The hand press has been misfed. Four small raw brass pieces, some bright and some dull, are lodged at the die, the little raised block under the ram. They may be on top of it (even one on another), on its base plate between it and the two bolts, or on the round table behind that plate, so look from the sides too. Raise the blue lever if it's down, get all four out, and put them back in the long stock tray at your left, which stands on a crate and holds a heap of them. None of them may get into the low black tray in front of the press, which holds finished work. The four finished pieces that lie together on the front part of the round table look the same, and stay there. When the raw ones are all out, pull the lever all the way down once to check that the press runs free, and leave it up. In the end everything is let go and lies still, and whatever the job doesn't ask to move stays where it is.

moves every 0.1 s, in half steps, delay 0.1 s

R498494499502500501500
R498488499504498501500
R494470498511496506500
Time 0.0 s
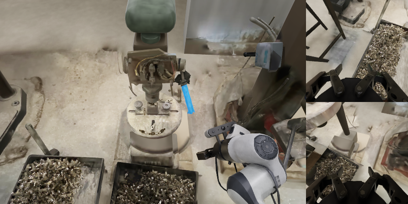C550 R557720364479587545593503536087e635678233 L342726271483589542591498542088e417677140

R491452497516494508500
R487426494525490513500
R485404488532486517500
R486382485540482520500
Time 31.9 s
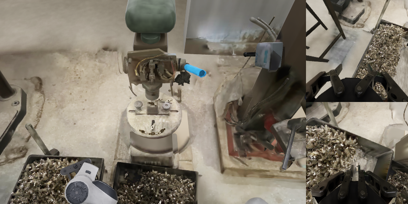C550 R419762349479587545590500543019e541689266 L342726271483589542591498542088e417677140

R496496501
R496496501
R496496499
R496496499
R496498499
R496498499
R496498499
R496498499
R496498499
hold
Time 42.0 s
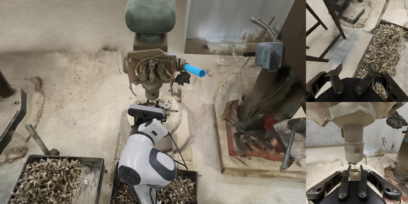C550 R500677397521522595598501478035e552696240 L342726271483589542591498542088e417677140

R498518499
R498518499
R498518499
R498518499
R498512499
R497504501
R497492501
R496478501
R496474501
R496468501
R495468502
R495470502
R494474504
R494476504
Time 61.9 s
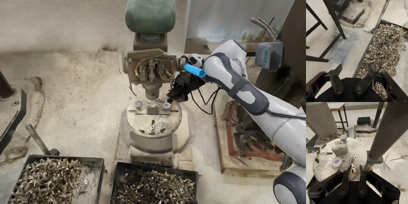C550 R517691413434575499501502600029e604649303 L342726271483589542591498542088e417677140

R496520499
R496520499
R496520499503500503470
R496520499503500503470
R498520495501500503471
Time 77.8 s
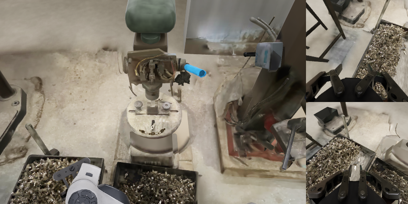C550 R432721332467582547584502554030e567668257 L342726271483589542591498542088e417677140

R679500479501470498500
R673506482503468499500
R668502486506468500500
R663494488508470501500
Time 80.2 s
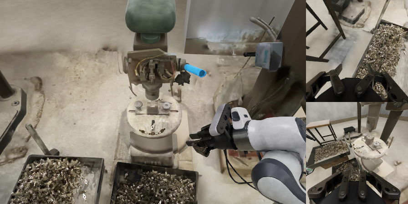C550 R532681357432565534547504588030e652675249 L342726271483589542591498542088e417677140

R477526647503496486500
R475526641502496488500
R471526638502494488500
R468528635502494488500
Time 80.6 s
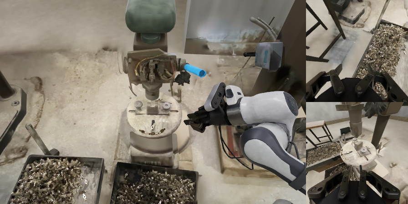C550 R532679381433565535549503587030e643662262 L342726271483589542591498542088e417677140

R466528634501492490500
R466528630501492490500
R463528625501492490500
R456530610501488492500
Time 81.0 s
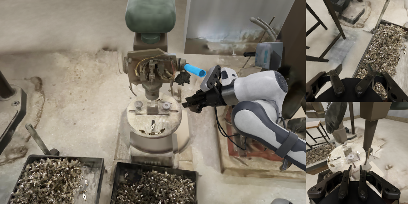C550 R532677400434566536549502587030e636655275 L342726271483589542591498542088e417677140

R450534595500484494500
R445540568500476494500
R442546546499468491500
R442550522499464491500
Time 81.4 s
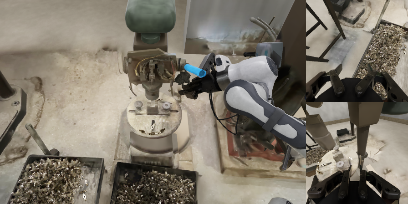C550 R528676413431565532543502590030e629651287 L342726271483589542591498542088e417677140

R440550509500464494500
R441552501500464494500
R442554497500462494500
R444554496500462494500
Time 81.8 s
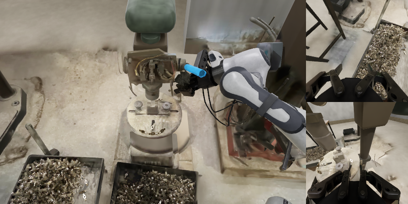C550 R523678414426564521529502596030e624650294 L342726271483589542591498542088e417677140

R444554498502464494500
R443556499503464492500
R443556499503464492500
R443558499501466492500
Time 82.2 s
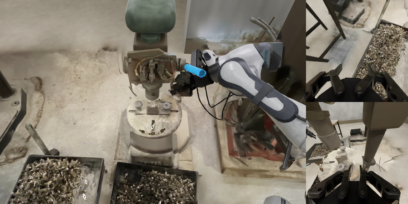C550 R518679414423563509513501599030e618649299 L342726271483589542591498542088e417677140

R444558502500468494500
R446556503500470494500
R449556501502474494500
R455554501502480494500
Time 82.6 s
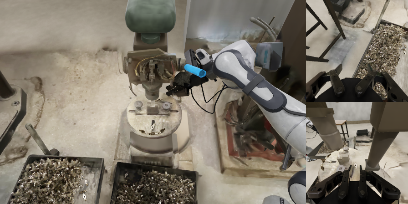C550 R513680414422562499500501600030e611649304 L342726271483589542591498542088e417677140

R462552500502484494500
R470550496500488494500
R479548495500490494500
R481546493500492494500
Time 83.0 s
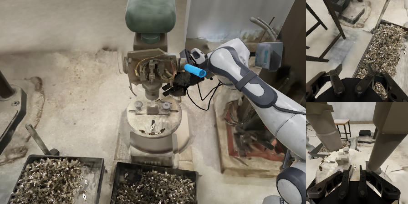C550 R511681414422562496495500600030e607650306 L342726271483589542591498542088e417677140

R483546494498494493500
R483546494498494493500
R483548494498494493500
R483548494498494493500
R483550494498494493500
R483550494498494493500
R483550494498494493500
R482550496498494493500
R482550496498494493500
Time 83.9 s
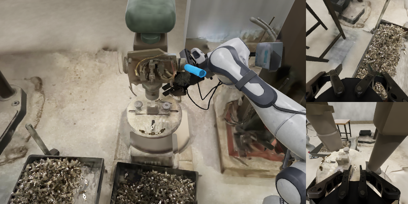C550 R511681414422562496495500600030e606650306 L342726271483589542591498542088e417677140

R482544496500496494500
R486536497499496496500
R489530496
R491528497
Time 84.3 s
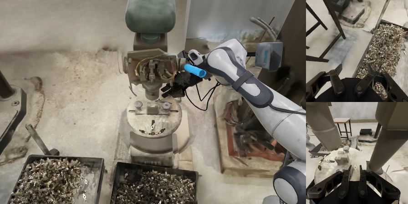C550 R510683414423563495494500600030e605650307 L342726271483589542591498542088e417677140

R491528497
R489528496
R489528496
R491528497
R492522497
R497514497
R501508498
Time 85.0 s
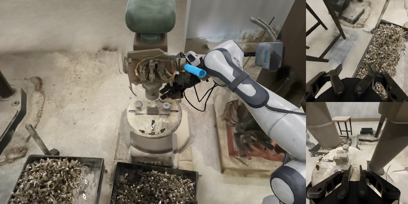C550 R508686414424565494493501600030e603650307 L342726271483589542591498542088e417677140

R503502497
R503502497
R503502497
R501502496
R501502496
R498508495
R495514496
R493518496
R491520497
R490520499
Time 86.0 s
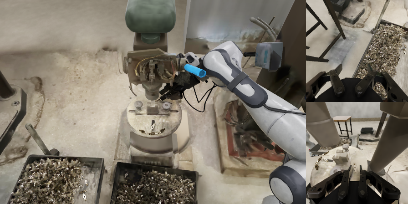C550 R508688413424565493492501600030e603650307 L342726271483589542591498542088e417677140

R489520501
R489520502
R490518503
R493518502
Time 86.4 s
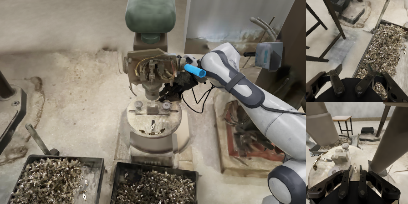C550 R506690413424565493492501600030e602650307 L342726271483589542591498542088e417677140

R496518501
R496520499
R496520499
R497520497
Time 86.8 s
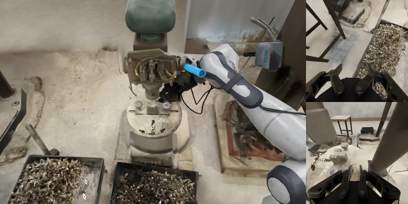C550 R506691414424564493492501600030e602650308 L342726271483589542591498542088e417677140

R499520497
R499520497500502500470
R499520497500502500470
R499520497500502500471
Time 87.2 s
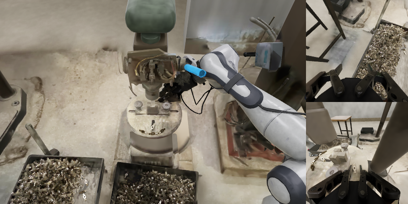C550 R506691414423564493492501600013e602650308 L342726271483589542591498542088e417677140

R499520496501502498487
R499520496501500498490
R499520496501500498490
R499520496501500498490
R499520496
R499520496
R499520496
R499520496
R503516497
R508510496
R516502497
R522492497
R528484499
R536476500
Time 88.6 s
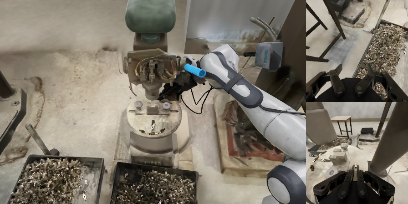C550 R506691414423564494492501600010e602650308 L342726271483589542591498542088e417677140

R535472497
R534470495
R526474492
R522480491
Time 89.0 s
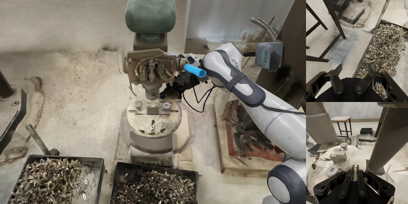C550 R508689415423563494493501600010e602650308 L342726271483589542591498542088e417677140

R518484489
R518486489
R518486489
R516486491
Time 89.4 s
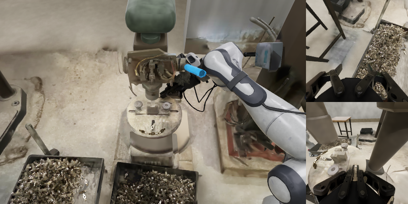C550 R509688415423564494492500600010e603650308 L342726271483589542591498542088e417677140

R511490491
R504494493
R499500496
R495504496
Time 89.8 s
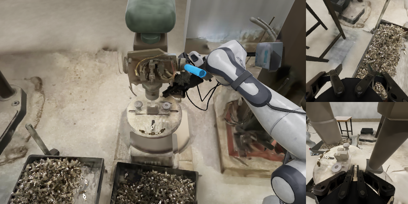C550 R511686414423564494491499600010e604650307 L342726271483589542591498542088e417677140

R494506498
R494506498
R494506498
R494506498
R494506498
R496506499
R497506501
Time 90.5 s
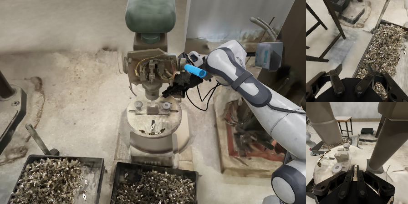C550 R511686414424564493491500600010e604650307 L342726271483589542591498542088e417677140

R499506502
R499504502
R499506502
R499504502
R502502501500504500490
R506500500500508500490
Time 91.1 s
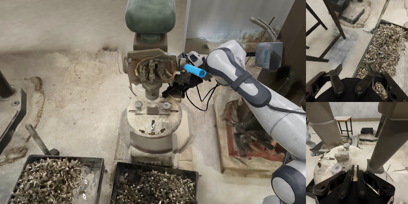C550 R511686414424565493492501600010e605650307 L342726271483589542591498542088e417677140

R515492494500514500490
R522486486502520501490
R529478476501526503490
R534472467501528504490
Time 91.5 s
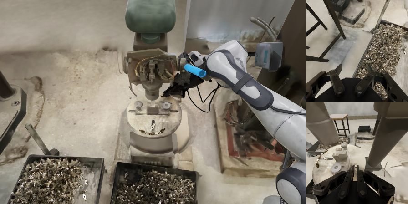C550 R513686415426567501502500600010e609650304 L342726271483589542591498542088e417677140

R540470463498530506490
R543474462498530506490
R541480466499530504490
R541484468499532502490
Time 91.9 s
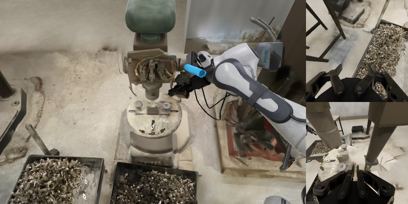C550 R519680411427567513518500598010e620650296 L342726271483589542591498542088e417677140

R540488471499532502490
R539488473499532502490
R540490476499532502490
R542490476499532502490
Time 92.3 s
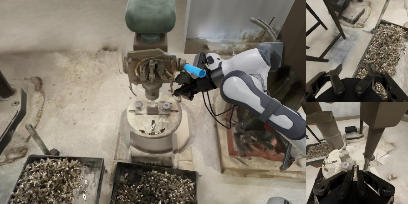C550 R524675407431568525534500594010e627651287 L342726271483589542591498542088e417677140

R543492475497534501490
R541492472498534499490
R534500457498532499490
R523506445499532502490
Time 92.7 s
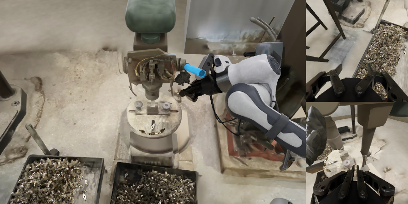C550 R529672403436569534547500588010e631652279 L342726271483589542591498542088e417677140

R507520420501528503490
R496534401501524504490
R481544383501522504490
R473548374501520504490
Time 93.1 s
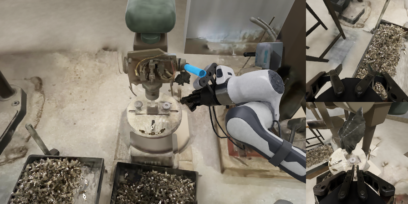C550 R527673389442569544560500580010e633656266 L342726271483589542591498542088e417677140

R458542388499520504490
R444534405499520502490
R420520443497520501490
R399508474496518499490
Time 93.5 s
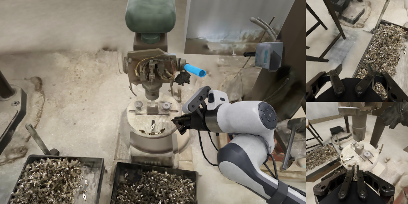C550 R517678370446569549567499575010e632660256 L342726271483589542591498542088e417677140

R378496509494516498490
R359484534491514497490
R342474553489512496490
R330472562486510497490
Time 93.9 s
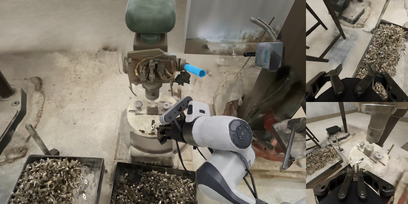C550 R502678365451570553572497570010e624658256 L342726271483589542591498542088e417677140

R328472563484510497490
R329470560482510496490
R329472553482510496490
R329472549482510496490
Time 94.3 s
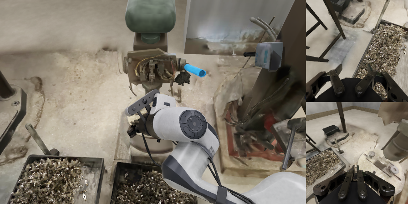C550 R476675370458574553576496565010e605651273 L342726271483589542591498542088e417677140

R333488531482510498490
R337504518479510499490
R352532493478510501490
R366556473478508501490
